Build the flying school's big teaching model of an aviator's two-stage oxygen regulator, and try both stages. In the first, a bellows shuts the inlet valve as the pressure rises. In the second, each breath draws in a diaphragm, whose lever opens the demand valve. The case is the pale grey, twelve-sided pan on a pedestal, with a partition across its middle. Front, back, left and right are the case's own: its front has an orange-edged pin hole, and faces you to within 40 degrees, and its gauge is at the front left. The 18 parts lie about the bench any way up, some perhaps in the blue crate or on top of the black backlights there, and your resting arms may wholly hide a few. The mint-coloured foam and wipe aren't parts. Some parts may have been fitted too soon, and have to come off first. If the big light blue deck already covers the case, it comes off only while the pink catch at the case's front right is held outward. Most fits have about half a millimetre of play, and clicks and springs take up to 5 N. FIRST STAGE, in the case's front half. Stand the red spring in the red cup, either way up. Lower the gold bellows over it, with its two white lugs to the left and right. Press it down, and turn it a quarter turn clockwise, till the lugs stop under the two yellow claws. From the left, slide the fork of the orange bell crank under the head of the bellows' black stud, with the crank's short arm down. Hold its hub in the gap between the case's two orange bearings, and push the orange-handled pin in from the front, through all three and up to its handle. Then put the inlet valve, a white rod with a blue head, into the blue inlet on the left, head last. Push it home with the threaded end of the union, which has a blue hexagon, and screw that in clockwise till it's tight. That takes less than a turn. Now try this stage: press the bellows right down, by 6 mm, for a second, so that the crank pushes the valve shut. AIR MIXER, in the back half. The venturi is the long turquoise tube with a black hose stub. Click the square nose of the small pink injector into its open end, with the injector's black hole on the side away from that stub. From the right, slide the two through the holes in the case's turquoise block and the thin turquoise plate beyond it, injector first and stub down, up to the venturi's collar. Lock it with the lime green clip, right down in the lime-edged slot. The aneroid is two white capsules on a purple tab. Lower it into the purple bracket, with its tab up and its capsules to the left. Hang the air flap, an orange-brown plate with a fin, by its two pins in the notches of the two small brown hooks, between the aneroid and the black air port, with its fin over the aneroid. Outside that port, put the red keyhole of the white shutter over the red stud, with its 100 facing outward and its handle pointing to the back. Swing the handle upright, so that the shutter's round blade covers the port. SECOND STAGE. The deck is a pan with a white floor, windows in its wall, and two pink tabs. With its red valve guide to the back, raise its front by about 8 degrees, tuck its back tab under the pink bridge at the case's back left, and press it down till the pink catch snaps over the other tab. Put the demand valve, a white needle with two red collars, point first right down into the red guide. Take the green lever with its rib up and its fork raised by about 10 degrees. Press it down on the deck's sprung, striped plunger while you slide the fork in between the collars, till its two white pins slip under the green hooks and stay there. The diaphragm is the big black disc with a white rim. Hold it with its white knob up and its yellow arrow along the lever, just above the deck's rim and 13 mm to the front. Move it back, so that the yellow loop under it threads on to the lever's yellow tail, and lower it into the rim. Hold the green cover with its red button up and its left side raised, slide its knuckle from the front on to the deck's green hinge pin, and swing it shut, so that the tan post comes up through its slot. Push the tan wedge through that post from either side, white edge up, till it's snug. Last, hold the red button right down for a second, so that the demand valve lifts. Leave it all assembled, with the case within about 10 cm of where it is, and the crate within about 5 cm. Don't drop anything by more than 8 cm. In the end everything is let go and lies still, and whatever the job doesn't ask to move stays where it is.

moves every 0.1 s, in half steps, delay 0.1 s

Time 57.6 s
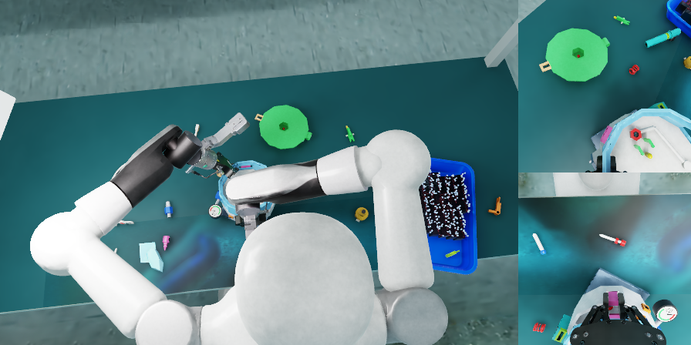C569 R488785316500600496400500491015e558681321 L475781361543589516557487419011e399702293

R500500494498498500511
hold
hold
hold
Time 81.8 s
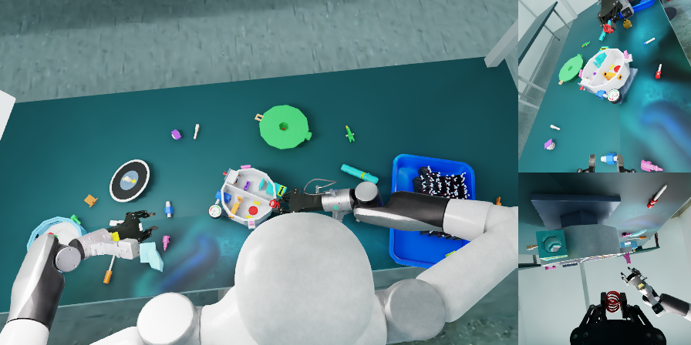C569 R505771327408540504490485402021e627703293 L420771318563562547512551415033e385690221

L558488511510530506500
L544488508506522504500
L544488508506522504500
L558486511510530506500
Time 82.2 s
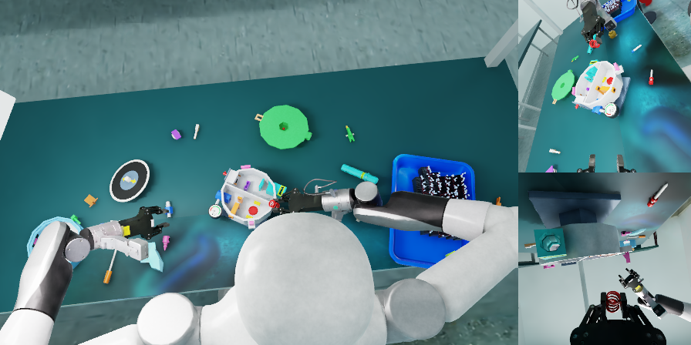C569 R505770327408539503490485402021e626704293 L429769320568562539496556417033e384692225

L544488508508522504500
L542488510508520504500
L558488511510530508500
L546488508506522504500
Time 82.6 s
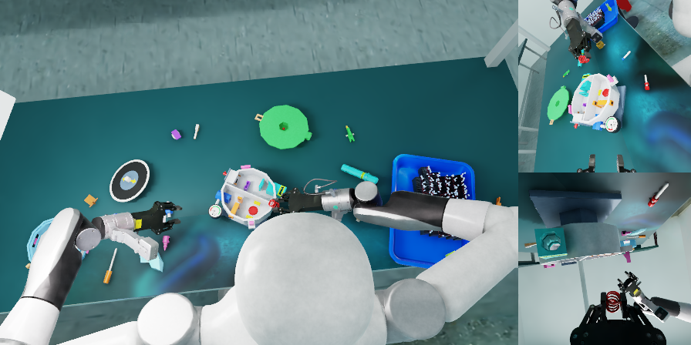C569 R505770327408539503490485402021e626704293 L439767322572563530479560423033e382695231

L544488508508522504500
L556488511510530506500
L544488510508522504500
L542488510508522504500
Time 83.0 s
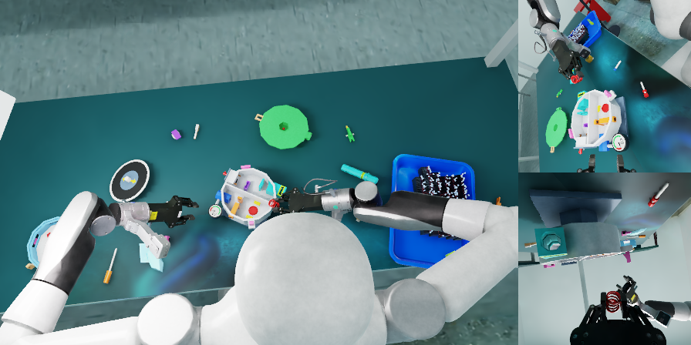C569 R505770327408539503490485402021e626704293 L449765324574564520464563431033e381699239

L556488511510530508500
L542490510508520504500
L542488510508520504500
L556486511510530508500
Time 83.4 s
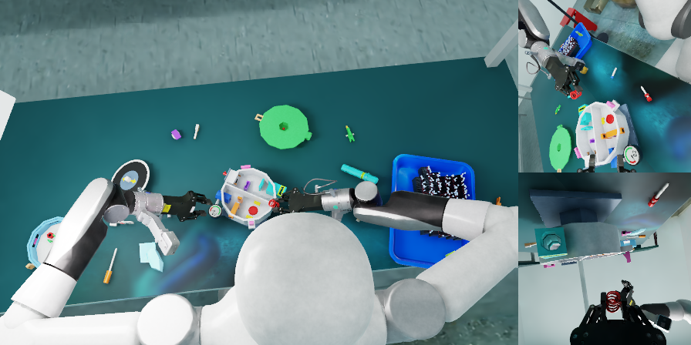C569 R505770327408539503490485402021e626704293 L458763325574566511451565442033e381702247

L542488510508522504500
L541488512510522504500
L553488515512530509500
L542488510508520504500e512526549
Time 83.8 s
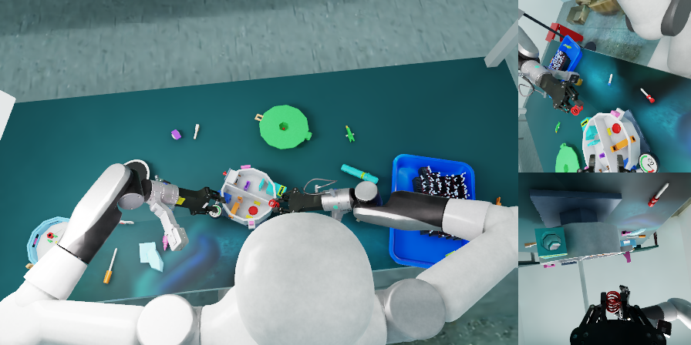C569 R505770327408539503490485402021e626704293 L468761327572569501438565456033e382705258

L539490512508520504500e516526549
L556492511510530506500
L544490508508522504500
L541488512508520504500
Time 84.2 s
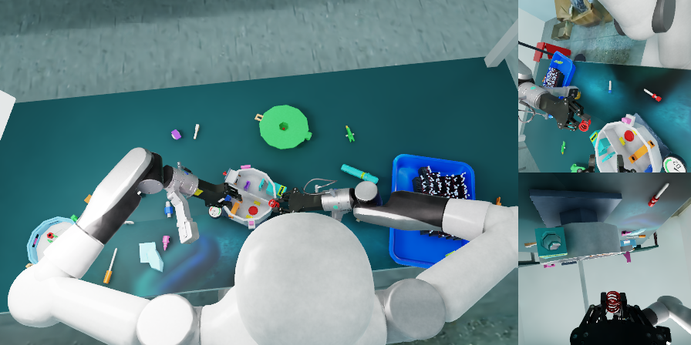C569 R505770327408539503490485402021e626704293 L479758328569572493430565472033e386709271

L551488514510528508500
L544488510508520504500
L536496508506516504500
L536502508506516506500
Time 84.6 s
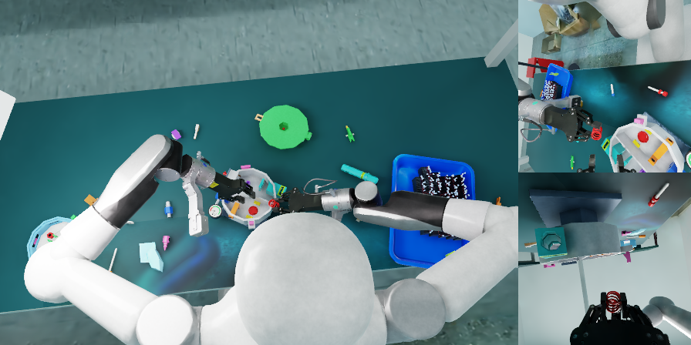C569 R505770327408539503490485402021e626704293 L487756330565575486424564487033e392710282

L540500506506518504500e528480543
L526502505506512502500e519474531
L516508505504506504500
L512514499
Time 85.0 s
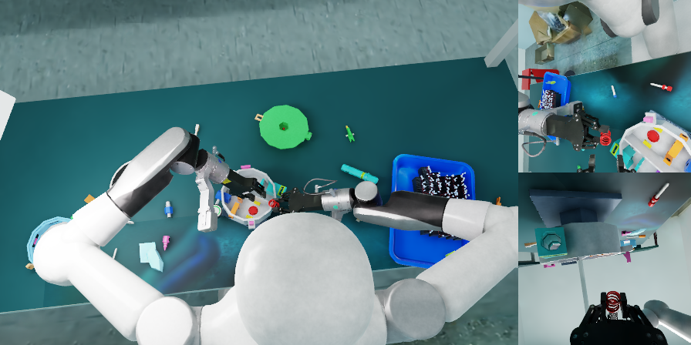C569 R505770327408539503490485402021e626704293 L494756331562577483422563497033e396708289

L510514498
L508514498
L508514498
L508514496e502492504
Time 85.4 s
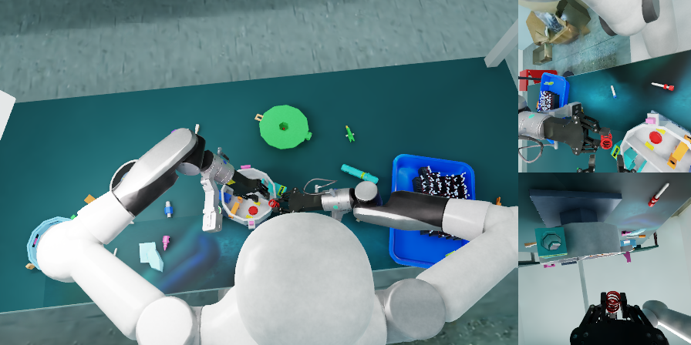C569 R505770327408539503490485402021e626704293 L496759331561577483421562498033e398709290

L508514496e502490504
L502508500
hold
hold
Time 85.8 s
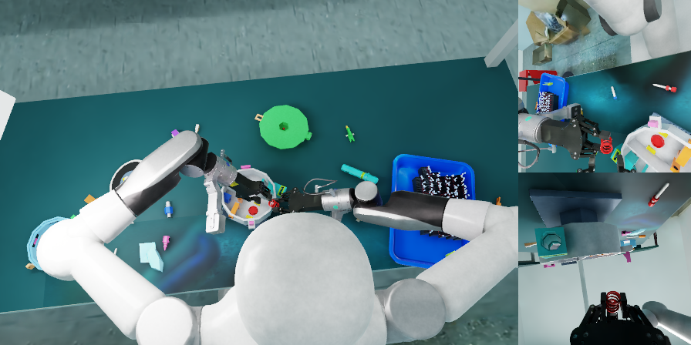C569 R505770327408539503490485402021e626704293 L498761330561577482422562498033e398708291

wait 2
L508512496500500496500
L514522495
L510520490498500496500
L510514492
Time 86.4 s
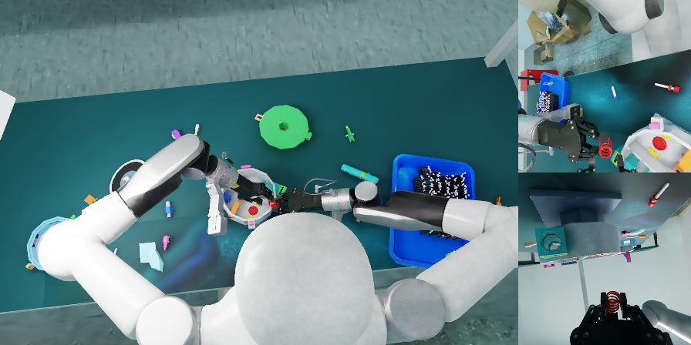C569 R505770327408539503490485402021e626704293 L499763330563576483423563498033e398709291

L510514496
L510512496
L506508496
L506508496
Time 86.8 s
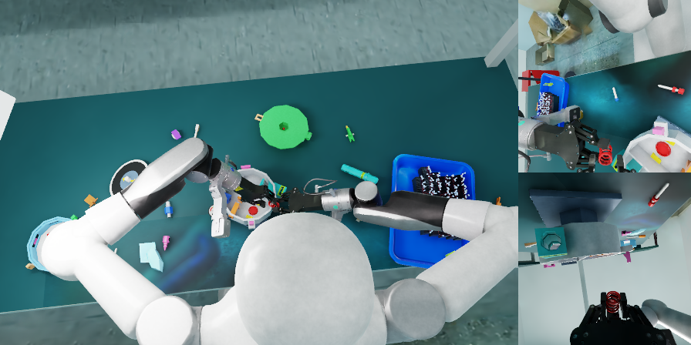C569 R505770327408539503490485402021e626704293 L501766329563575483423564498033e399711291

L508510496
L510510496
L508510496
L504506498500500500467
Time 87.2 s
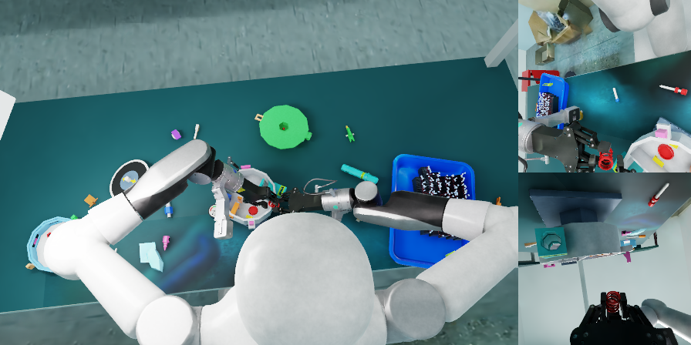C569 R505770327408539503490485402021e626704293 L503767329563575483423564498033e400712292

L500504498500500500467
L500502498500500500480
L500500498500500500480
L500500498500500500480
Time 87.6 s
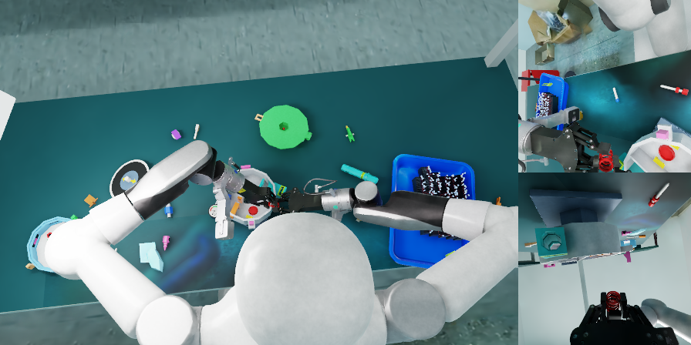C569 R505770327408539503490485402021e626704293 L503768328563575483423564498021e400713292

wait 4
R500500500500500500514
R500500500500500500512
R500500500500500500509
hold
hold
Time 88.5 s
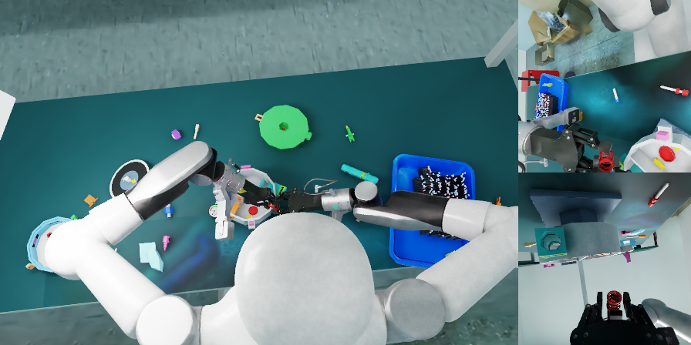C569 R505770327408539503491485402031e627703292 L503768328563575483423564498021e400713292

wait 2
R516494499
R530488499
R534488500
R520494499
R516496499
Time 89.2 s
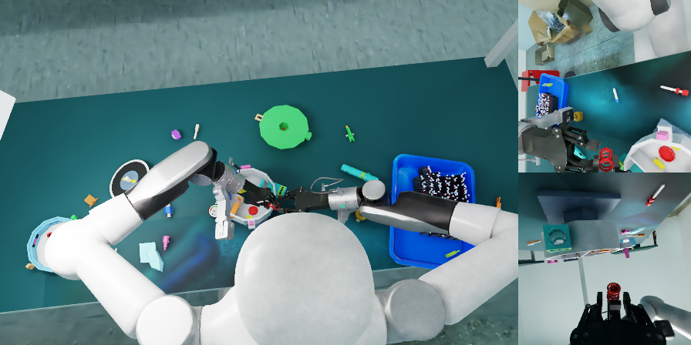C569 R510768328408538503491486401031e629703288 L503768328563575483423564498021e400713292

R516496497
R516496497
R516496497
R516498497
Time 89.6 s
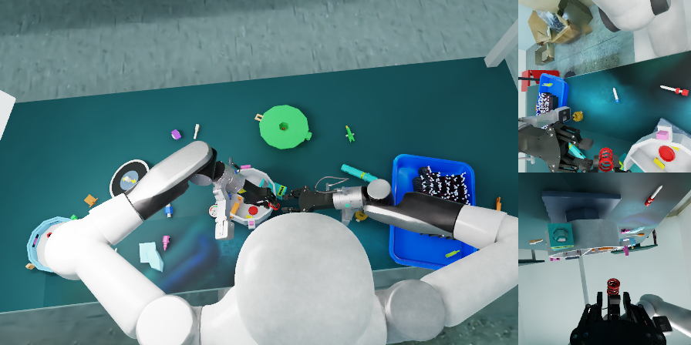C569 R513767327408538503491486401031e631702286 L503768328563575483423564498021e400713292

R516498497
R514498497
R508498498
R502500498
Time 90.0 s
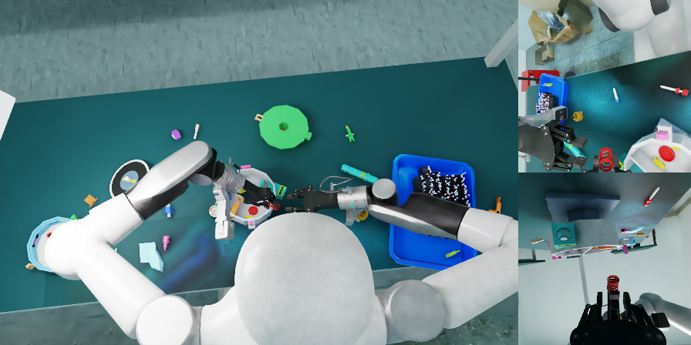C569 R515766327408538503490486401031e632702283 L503768328563575483423564498021e400713292

R500502496
R502502496
R502502496
R502502496
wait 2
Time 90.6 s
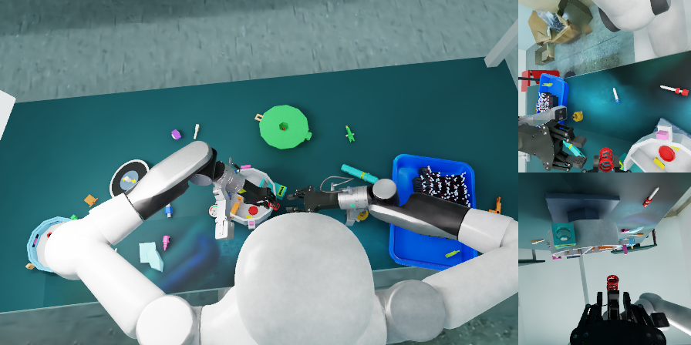C569 R515766327408539503490485402031e632702283 L503768328563575483423564498021e400712292

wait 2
R504494508494500494500 L494504502502498508490
R507490514488502489500 L488508503503498514490
R511476529485504485500 L486510501505498522490
R516472535479504481500 L480514503505496530490
R516466543479504481500 L480512503506496534490
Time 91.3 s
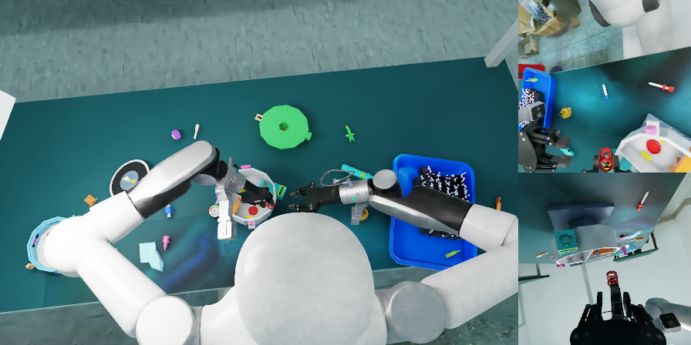C569 R518764329412548499487474404031e632700284 L500770330553584487415553497021e401710294

R516466543479506479500 L480512505508494534490
R516466541479506479500 L480512503508496534490
R514466539479504481500 L478514505508496534490e531444531
R512472535485504483500 L480514505508496534490e536436534
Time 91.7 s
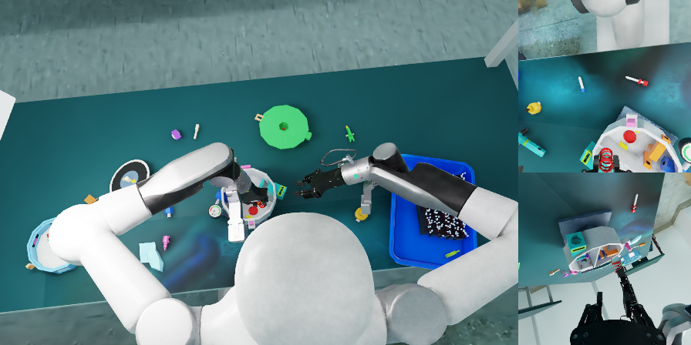C569 R522759336420560492478459411031e629695288 L494773331530595493405530494021e406705299

R509478528489502487500 L476512509508496536490
R501488516494500494500 L480522505506496532490
R498494508 L484526503505496526490
R498496502 L488520501503498518490e535456518
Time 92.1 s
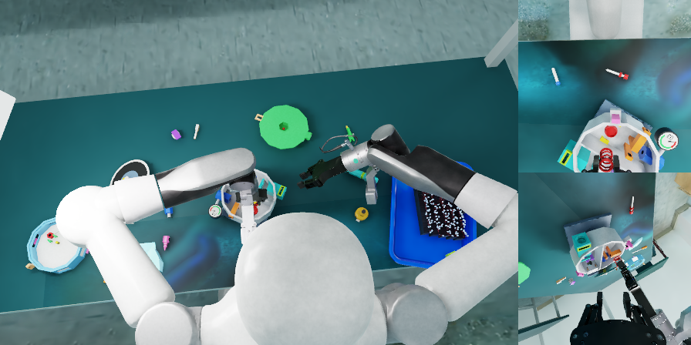C569 R524756340425565489474455415031e626691293 L490776332509600499401508492021e412697304

R498498504 L496518502502500508490e526452511
R498498504 L494516506
L498518500
L500516500e514474505
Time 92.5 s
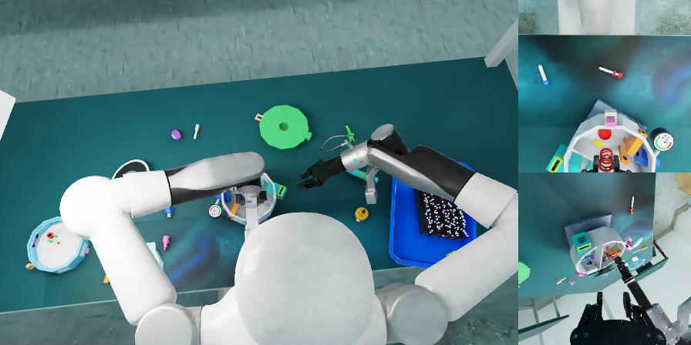C569 R524755341425565489474455415031e626691293 L488780333500600500400500491021e418691307

L500518498e518466505
L496514504
L498514500
L500508500e512484503
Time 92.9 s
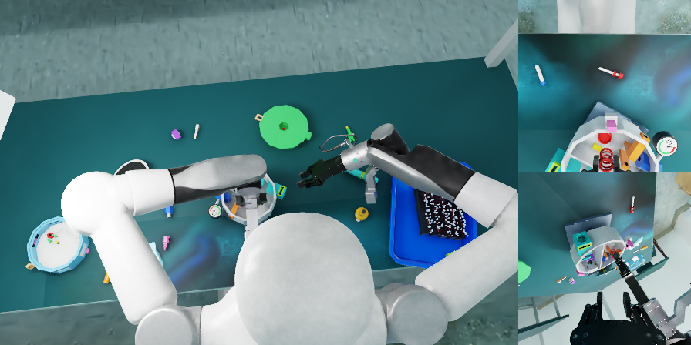C569 R524755341425565489473455415031e625691293 L488783332500600500400500491021e420687308

L502504500e510482502
hold
hold
hold
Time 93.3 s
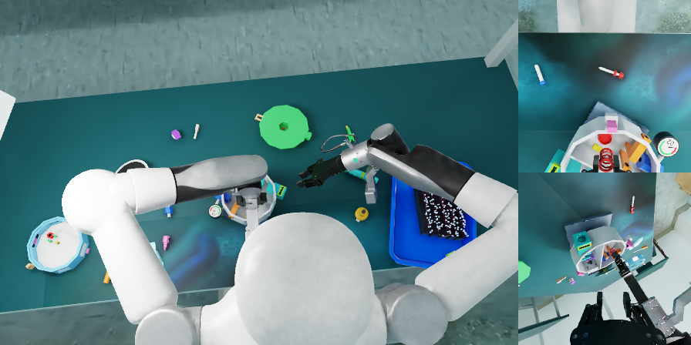C569 R524755341425565489473455415031e625691293 L488784333500600500400500491021e421686308

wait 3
L502514498
L502524496
L502526494
L502522496e518490507
L500518498e518484505
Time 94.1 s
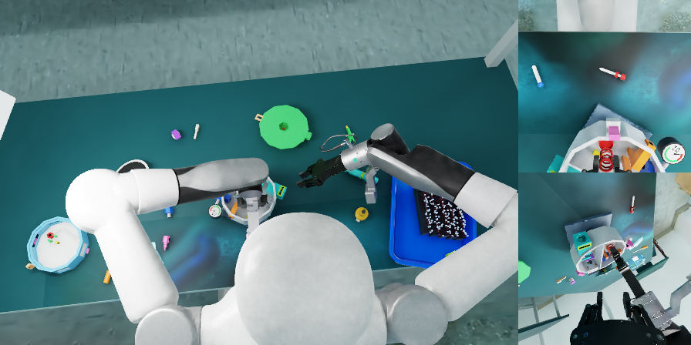C569 R524755341425565489473455415031e625691293 L489788332501600500400501491021e422687309

L496514502
L498514502
L500516500
L500514498
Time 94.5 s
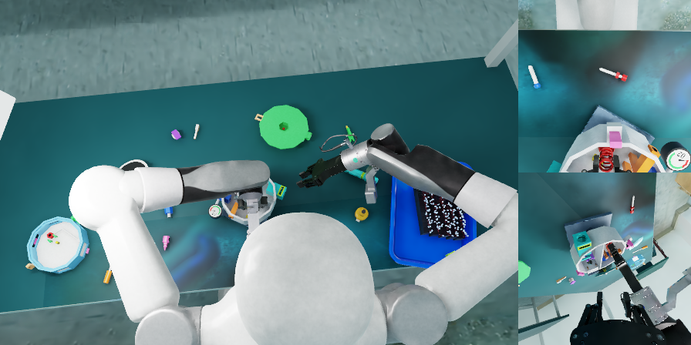C569 R524755341425565489473455415031e625691293 L489791332500600500400500491021e424685310

L498508498
Le506492500
Le506492500
hold
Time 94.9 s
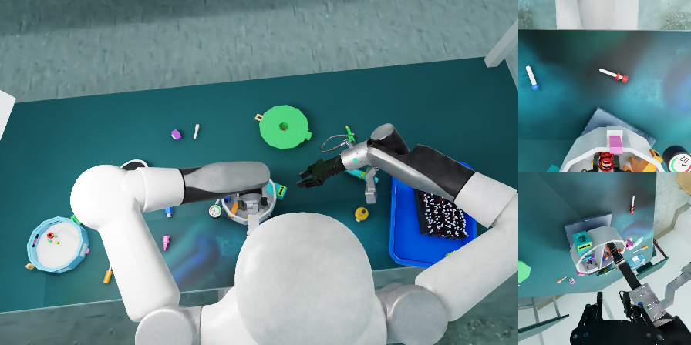C569 R524755341425565489473455415031e625691293 L489793332501600500400501491021e425686310

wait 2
L500506500
L500512500
L500512498
L500510498
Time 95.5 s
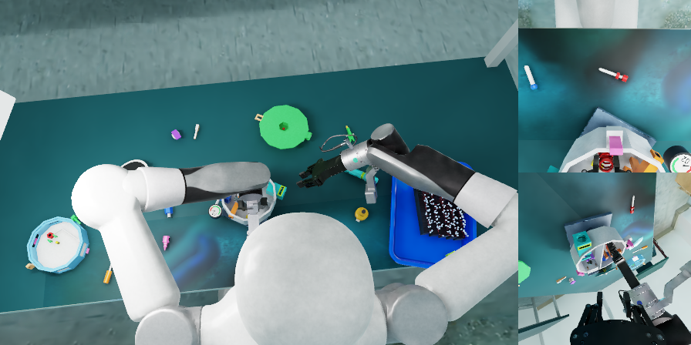C569 R524755341425565489473455415031e625691293 L489794332500600500400500491021e425686310

L500510498
L500508498
L500504498
hold
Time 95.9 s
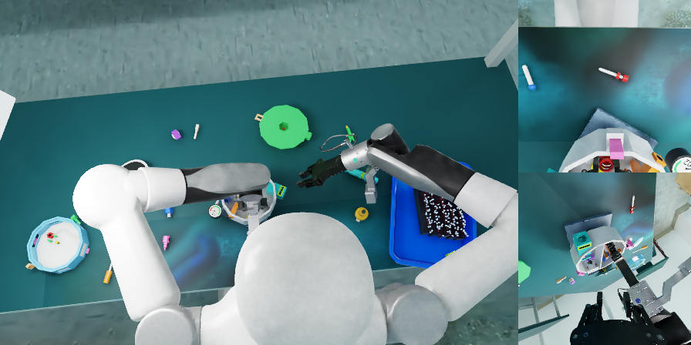C569 R524755341425565489473455415031e625691293 L489795332500600500400500491021e426687310

hold
L500502500500500500514
L500502500500500500509
L500500500500500500506
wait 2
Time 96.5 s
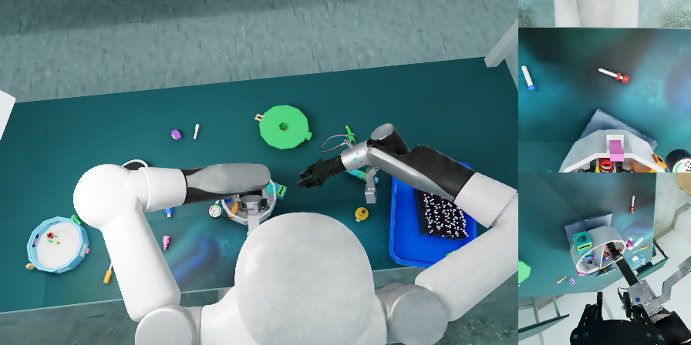C569 R524755341425565489473455415031e626691292 L489795332500600500400500491029e426686310

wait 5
R514508497498508494508 L500484500
R526518495496516490508 L500468500
R536522492493518486506 L502454500
R543528490491520482500 L502450500
R547530490491524480500 L502452500
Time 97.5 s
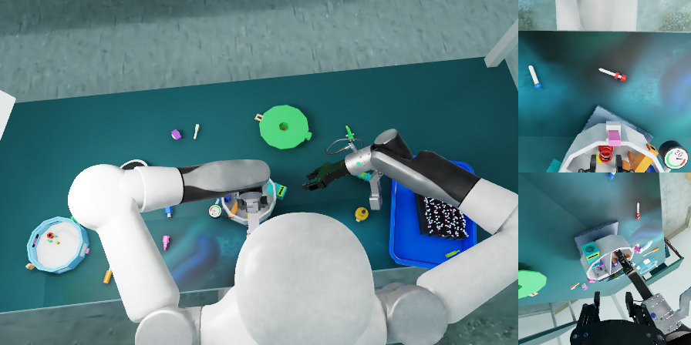C569 R529759340430572495460455420039e628692289 L489788332500600500400500491029e425683309

R549532486491526480500 L500454500
R551532486491526480500 L500472500e506468492
R551532486491526480500 L500492500e512474497
R551532488491526480500 L498500498
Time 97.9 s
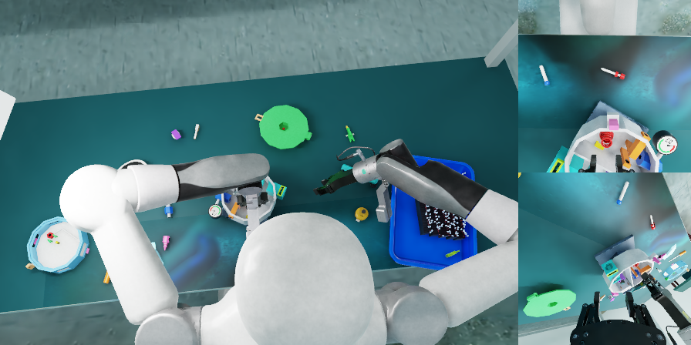C569 R540766339442582502438458433040e631693283 L489781332501600500400501490029e424678307

R551532486489526479500
R549532486489526477500
R549532486491526478500
R549532486491524480500 Le510488500
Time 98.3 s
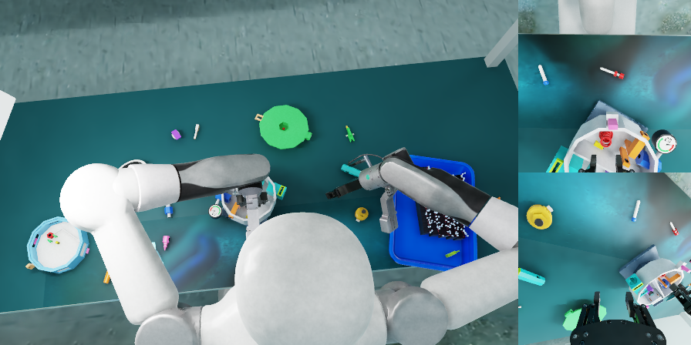C569 R550773337458590506420466451040e633694280 L489781332500600500400500491029e425676307

R549532488491526480500 Le512486499
R551532488491526478500
R549532488491526480500
R547532488491526480500
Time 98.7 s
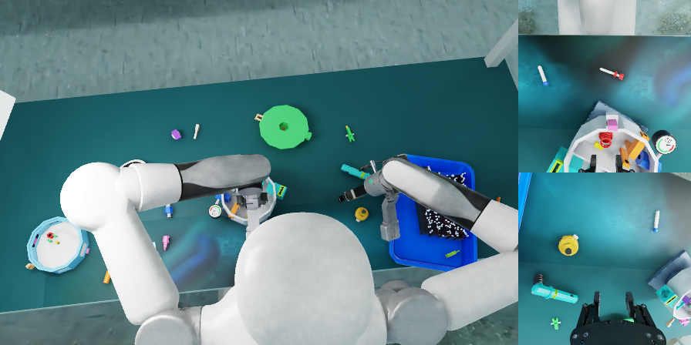C569 R561780335474596507407477471040e633693279 L489781332500600500400500491029e426675307

R549532486489524477500
R549534486489524477500e498514510
R549536490491526480500e498520510
R525526489492516490500
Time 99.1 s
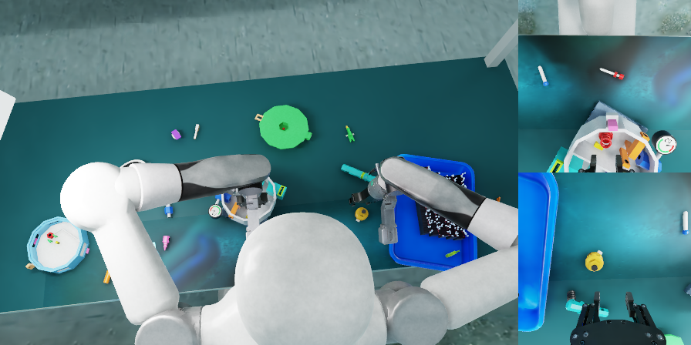C569 R572787333491600504401492490040e632694281 L489781332500600500400500491029e426675307

R516528493496508492500
R518534495496508492500
R520536491494508492500
R514526495496508494500e498514506
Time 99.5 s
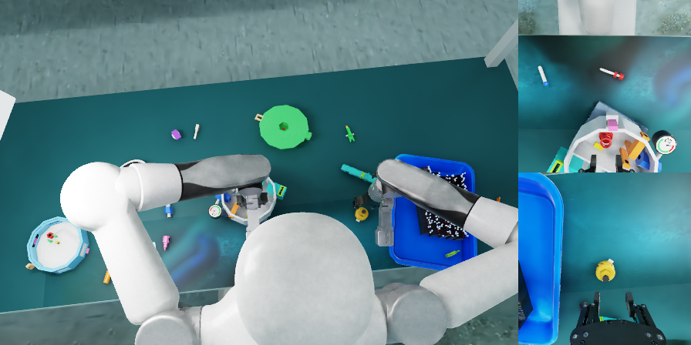C569 R576793332498600501400498499040e631695283 L489781332500600500400500491029e426675307

R508524494e500516504
R502522496
R500518498
R500516498
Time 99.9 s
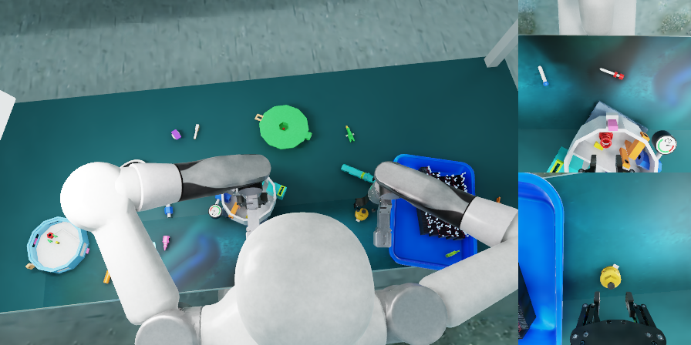C569 R577797331500600500400500502040e631697285 L489781332500600500400500491029e426675307

R500516498
R500518496
R500516496
R502508496
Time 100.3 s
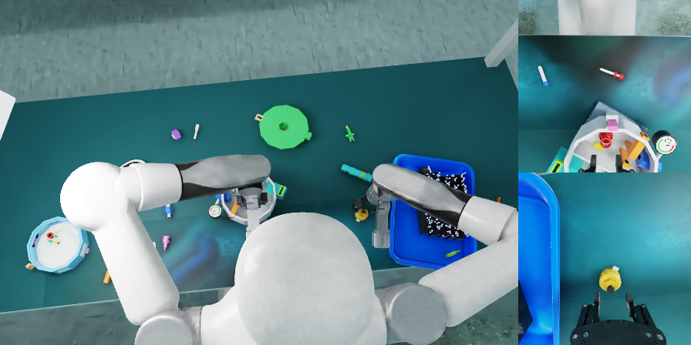C569 R577800331500600500400500502040e630698286 L489781332500600500400500491029e426675307

hold
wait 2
R502514500
R504522500502500502500
R504524496
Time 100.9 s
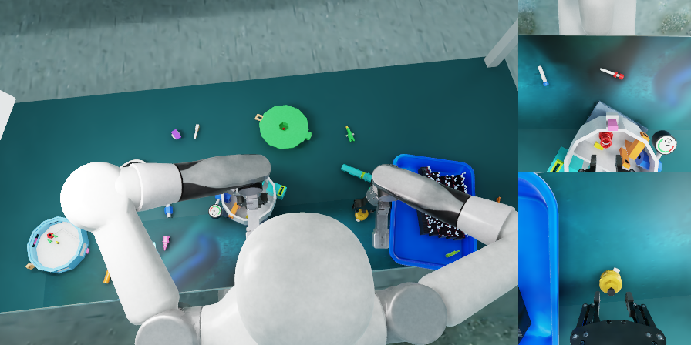C569 R577802332499600501400499501040e630698286 L489781332500600500400500491029e426675307

R504518496
R502514498
R500514500e502514498
R500516498e502516498
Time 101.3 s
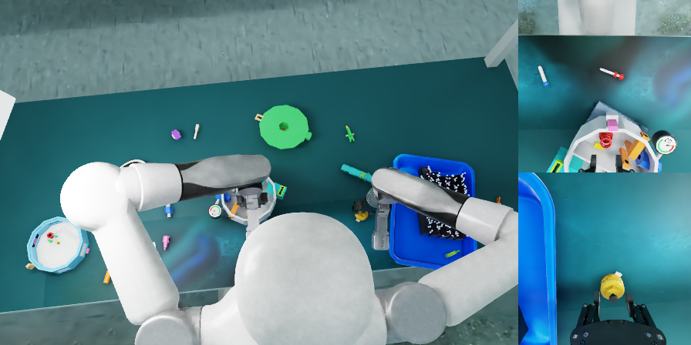C569 R578805332499600501400499502040e630699287 L489781332500600500400500491029e426675307

R500518496
R500512498
R498506500502500500460
R498502502502500500460
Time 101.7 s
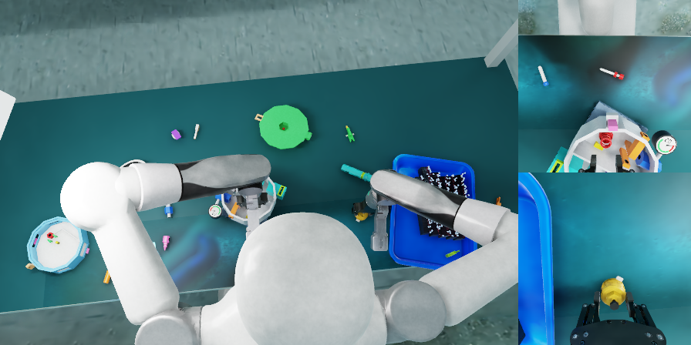C569 R578808331499600501400499502033e630701287 L489781332500600500400500491029e426675307

R496500498500500502474
R498500498500500502480
R500500498500500500480
R500500498500500500480
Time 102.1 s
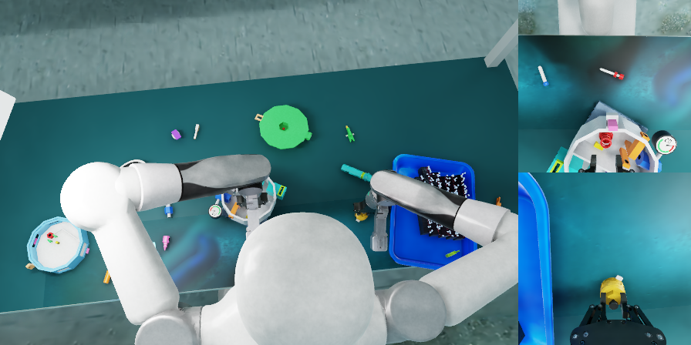C569 R578808332499600502400499502021e630701287 L489781332500600500400500491029e426675307

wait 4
R498476500 L480500507504496496500
R498452500 L461498514508494492500
R490438508502494500490 L441496523512490491500
R480436509502490500490 L435496525515488489500
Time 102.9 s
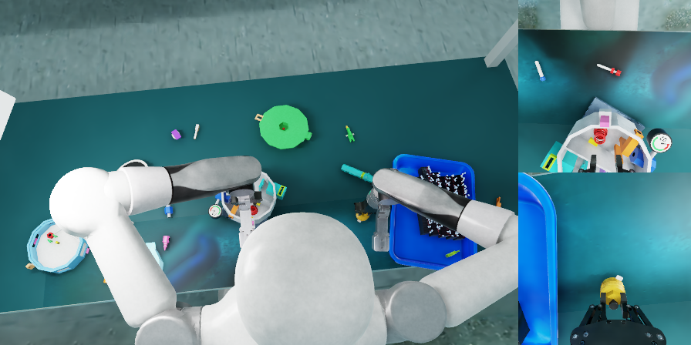C569 R577803330499600500400499501021e631700285 L484781334504600504401505489029e420675303

R480444509502490500490 L441496519513488489500e420524452
R468450508502482500490 L441496519513488489500e418534446
R454450506502474500490 L437498521515488487500
R452452508504474500490 L439498521513488487500
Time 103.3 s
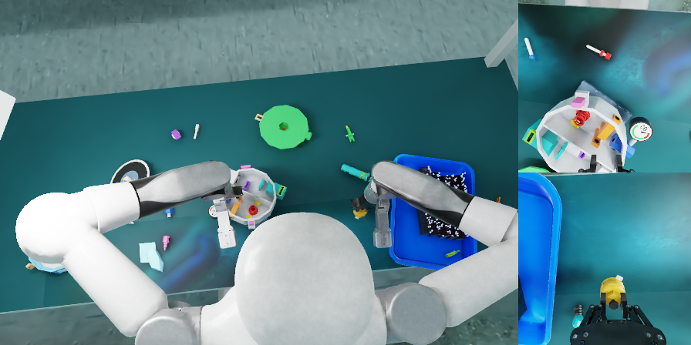C569 R572792331499600500400499491021e630697286 L471780339512598516403514483029e404679293

R452454508502474500490 L435498519513488487500
R450454506502472498490 L431496523515488487500e434546423
R452456506502474498490 L433496521513486489500e442552423
R450462504502472500490 L437498521513486487500
